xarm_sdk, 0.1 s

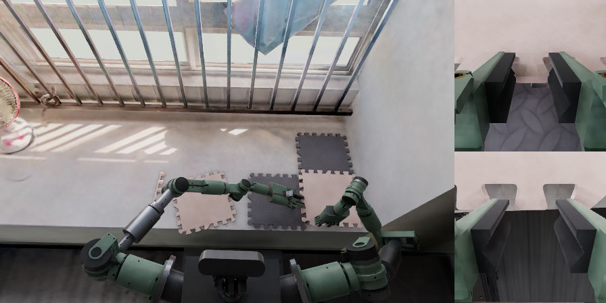R 276 -432 73, 0 0 -100, -3 -100 0, 33. L 394 -336 59, -2 -86 -51, -100 2 1, 24. Camera -107 -1 1380, 51 3 -86, 4 -100 -1
right.set_servo_cartesian([275.9, -431.6, 73.2, -179.8, -0.1, -1.5])
right.set_gripper_position(370)
left.set_servo_cartesian([393.6, -336.3, 58.7, 179.4, -59.6, -90.7])
left.set_gripper_position(272)

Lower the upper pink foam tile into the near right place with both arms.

right.set_servo_cartesian([275.2, -431.3, 70.6, -179.8, -0.6, -1.3])
right.set_gripper_position(387)
left.set_servo_cartesian([393.8, -336.2, 58.7, 179.3, -59.6, -90.6])
left.set_gripper_position(0)
